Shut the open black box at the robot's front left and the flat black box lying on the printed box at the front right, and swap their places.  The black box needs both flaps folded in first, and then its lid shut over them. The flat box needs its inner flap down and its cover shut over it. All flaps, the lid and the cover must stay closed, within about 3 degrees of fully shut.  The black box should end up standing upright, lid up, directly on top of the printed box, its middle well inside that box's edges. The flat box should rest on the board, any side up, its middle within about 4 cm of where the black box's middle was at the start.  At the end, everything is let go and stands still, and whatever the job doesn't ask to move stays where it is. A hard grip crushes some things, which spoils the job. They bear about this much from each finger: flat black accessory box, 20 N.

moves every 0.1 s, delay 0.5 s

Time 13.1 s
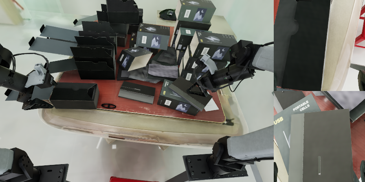C552 R562613349445579529567520571098 L421615337555581519518511402098

L436491508505481486500
L445492508504484488500
L453494507504486490500
L471495505503492494500
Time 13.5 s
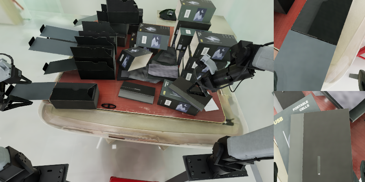C552 R562613349445578529567521571098 L397612338560571536545507411098

L484497504502495497500
L492498503
L493499502
L493499502
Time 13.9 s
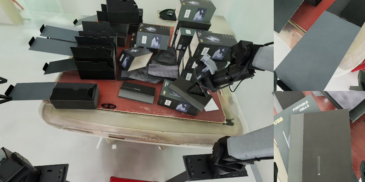C552 R562613349445578529567521571098 L381611339561562548561502421098

L493500502
L494500501
L496501500
L498501499
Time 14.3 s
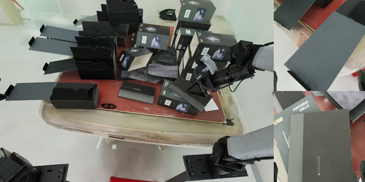C552 R562613349445578529567521571098 L377610340561559552564502423098

hold
hold
hold
hold
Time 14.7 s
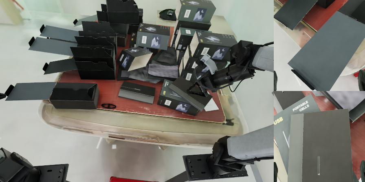C552 R562613349445578529567521571098 L375610341561559553565502424098

R500503498499501500500 L502514501500499499500
R500506495498501501500 L503528501500497499500
R500508495 L508546500500495498500
R500508496 L513557498498493495500
R499508498 L519557497497493493500
R499508497 L524553498496493493500
R499509497499500500500 L534530498496495493500
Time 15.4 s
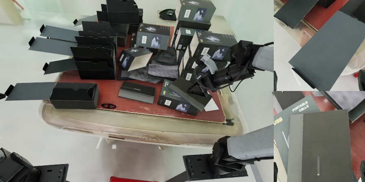C552 R562614349445578529567521571098 L374611341559559555565504424098

R500509497 L543509497496497493500
R500506500500500500500 L535482498497499495500
R501503502502500499500 L521459500
R499501500 L510446501
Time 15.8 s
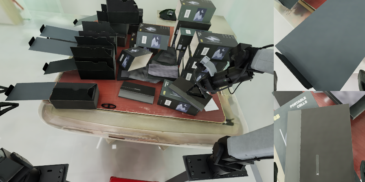C552 R563616349445578529567521571098 L375629342554559560570507429098

R497501495 L507443502503501502500
R496501493 L511439503504504504500
R495499494 L517437503504506506500
R495497495 L529438502504509507500
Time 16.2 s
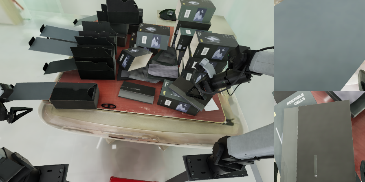C552 R563618349445578529567521571098 L385633340556558559573499432098

R494496495 L536440501504511508500
R492498492 L546449500502514507500
R491499489500499500500 L552457499501515508500
R492500490501499498500 L559470497500518508500
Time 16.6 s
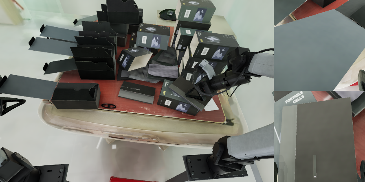C552 R563619348445578530567521571098 L388616339558558557573494432098

R494501493502500497500 L562478495499519508500
R495501495503500496500 L564493494498521508500
R497502495503501495500 L564504494498522508500
R497503495503501495500 L557521494499522508500
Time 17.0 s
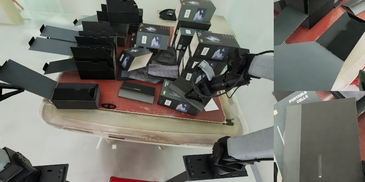C552 R562619347445578530567520571098 L401598340564558550563498423098

R498504495503501495500 L550536493499521508500
R498504495503501495500 L537548491501518508500
R498504495502501495500 L527555491502517508500
R498504496503502494500 L516556491502512506500
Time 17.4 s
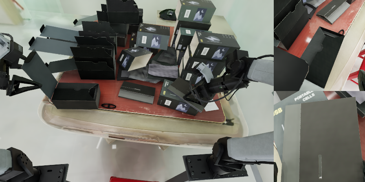C552 R560620346446578532567516573098 L423591339571562533542500409098

R498505496503502494500 L510553491502510505500
R502503500503503494500 L506545491502506504500
R505501504503504495500 L505540492501505504500
R504501504501504496500 L503534492500503503500
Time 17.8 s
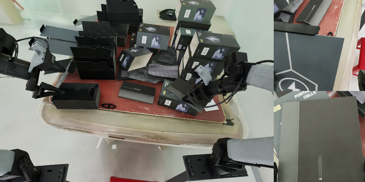C552 R559621345449578536567509574098 L440603340573566518518507402098

R502501501500503497500 L502531492499503503500
R501501499500502497500 L502522491499503502500
L502514491499503502500
L502510492500502503500
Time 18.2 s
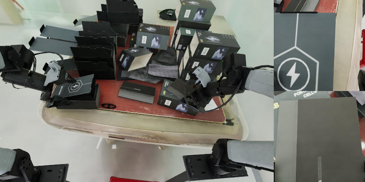C552 R559622346453579541568503573098 L442617340572568516512510401098

L502510492500502503500
L503499492500502503500
L504487493501502503500
L500476497504502503500
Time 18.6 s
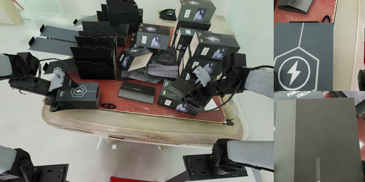C552 R560622346455579541569501572098 L443622340572568515511510401098

L495465504508502504500
L483465516514504504500
L473472520517506505500
L466483521518507506500
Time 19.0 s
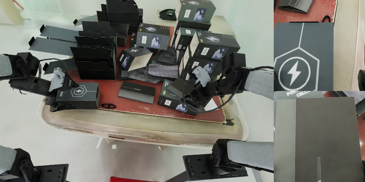C552 R560622346456580542570500572098 L443622339572568514510509401098

L468493519517508506500
L479504512513508505500
L489511507509506504500
L495509504506504503500
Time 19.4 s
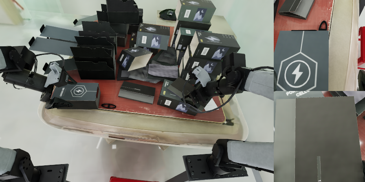C552 R560622346457580542570500572098 L441614340571569514509511401098

L497505502504502502500
L498503499
L498503499
L498503498
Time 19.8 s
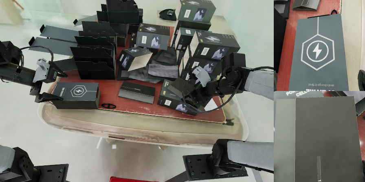C552 R560622346457580542570500572098 L432613345570569519504523403098

L498503498
L499503498
L499502499
hold
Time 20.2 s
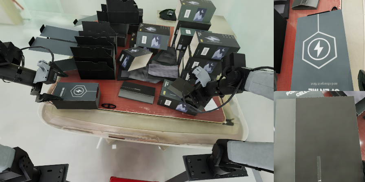C552 R560622346457580542570500572098 L432613346570569520501526404098

hold
hold
hold
hold
